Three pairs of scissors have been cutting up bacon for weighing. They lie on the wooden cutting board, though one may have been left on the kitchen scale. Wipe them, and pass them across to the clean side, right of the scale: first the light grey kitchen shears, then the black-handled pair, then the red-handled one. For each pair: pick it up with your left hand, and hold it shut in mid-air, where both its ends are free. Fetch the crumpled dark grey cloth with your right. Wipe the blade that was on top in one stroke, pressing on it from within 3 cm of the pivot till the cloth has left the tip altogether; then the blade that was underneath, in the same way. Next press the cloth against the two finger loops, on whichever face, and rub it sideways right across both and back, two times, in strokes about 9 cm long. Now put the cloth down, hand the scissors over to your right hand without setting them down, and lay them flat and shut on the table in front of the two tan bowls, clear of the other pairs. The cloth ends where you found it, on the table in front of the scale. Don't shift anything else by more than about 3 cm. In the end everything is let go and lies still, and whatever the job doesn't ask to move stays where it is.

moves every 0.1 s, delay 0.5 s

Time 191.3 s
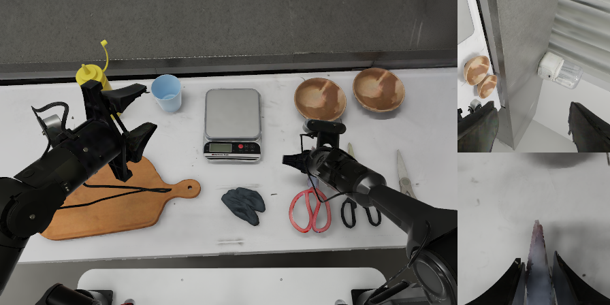C567 R546704333499590544599506489022 L467620324550537578492412546059

R495514502501490498490
R496512502501490497490
R496510502501491497490
R497510502501491497490
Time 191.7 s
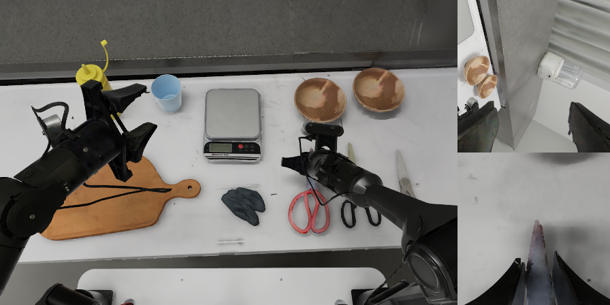C567 R546707334499589545599506490022 L467620324550537578492412546059

R497510501501491497490
R496510501500491497490
R497507501500492498490
R498503502501494498490
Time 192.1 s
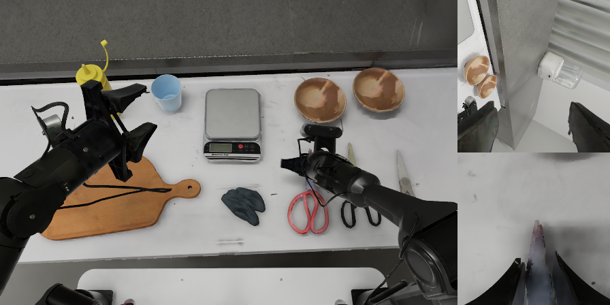C567 R545709334499589545599506490022 L467620324550537578492412546059

R500501502501495498490
hold
hold
hold
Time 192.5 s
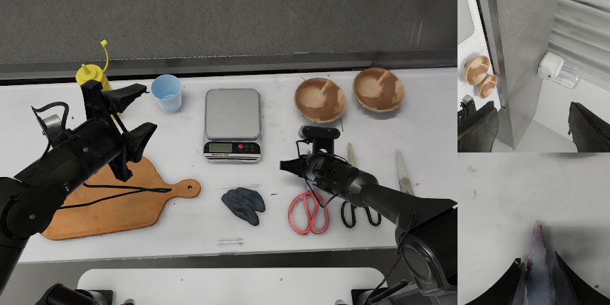C567 R545710334498589545600506493022 L467620324550537578492412546059

hold
hold
R500500499500501500540
R500501499500501500540
